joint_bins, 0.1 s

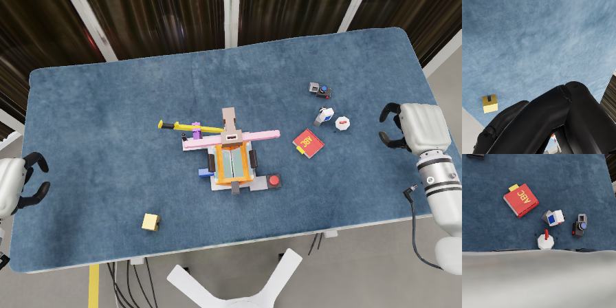R joints 18 -66 9 -106 -62 78 -25, 397 -375 149, 41 48 -77, 91 -13 40, 20, tips -17 98 107, -35 116 133, -30 86 77, -42 86 60, -61 81 54. L joints -24 -58 7 -107 72 81 15, 370 358 179, 31 -46 -83, 91 -9 40, 19, tips 9 94 110, 33 112 139, 31 83 84, 45 84 67, 61 81 58. Camera 147 10 760, 35 -5 -93, -14 -99 0

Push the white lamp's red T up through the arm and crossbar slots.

129 116 132 139 133 130 129 42 128 128 128 128 128 128 128 128 128 128 128 128 128 128 128 128 128 128 128 128 128 128 58 128 128 128 128 128 128 128 128 128 128 128 128 128 128 128
